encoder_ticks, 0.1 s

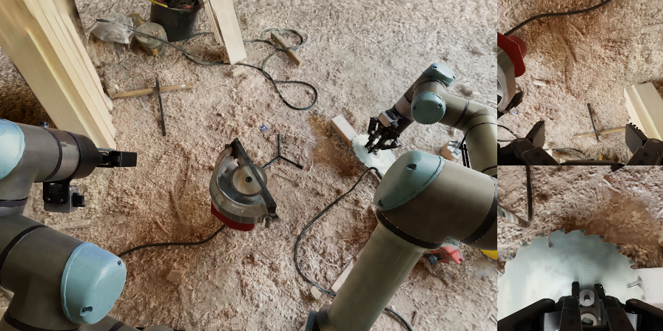R joints 67 -51 75 -96 -78 35, 662 -350 57, -20 32 -93, 86 51 -1, 19. L joints 73 -127 112 -103 -82 -14, 371 337 419, 47 1 -88, 0 100 1, 88. Camera 77 37 976, 47 3 -88, 6 -100 0
2807,1472,2897,956,1160,2451,19,2873,608,3320,877,1113,1885,88

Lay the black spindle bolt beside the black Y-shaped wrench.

2807,1472,2896,957,1158,2451,0,2873,608,3320,877,1113,1885,88
